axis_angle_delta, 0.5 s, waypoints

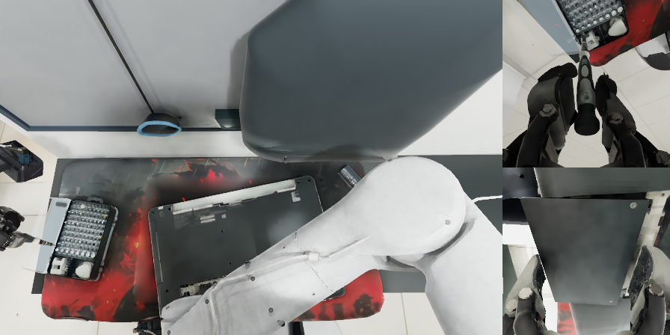R 142 89 22, 9 2 -100, 98 20 9, 85. L 264 398 198, -7 -4 -100, -55 -83 8, 16. Camera 187 9 760, 33 1 -94, 0 -100 -1

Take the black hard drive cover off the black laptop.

right position: -0.3 0.0 -0.1; rotation: -0.20 0.96 0.21 0.3; gripper: 6.0
left position: 0.0 0.0 0.0; rotation: 0.53 -0.14 0.84 0.2; gripper: 0.0
